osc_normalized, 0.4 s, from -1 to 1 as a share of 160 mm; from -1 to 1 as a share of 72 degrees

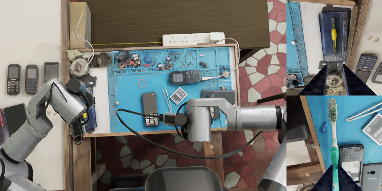R 253 -134 44, 0 -1 -100, 99 -13 1, 11. L 330 261 109, 0 0 -100, -11 99 0, 32. Camera 225 52 1417, 9 -1 -100, -4 -100 0

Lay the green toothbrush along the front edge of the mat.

[-0.010, -0.005, -0.018, 0.000, 0.003, 0.013, 1.00, 0.000, 0.000, 0.000, 0.000, 0.000, 0.000, 0.38]
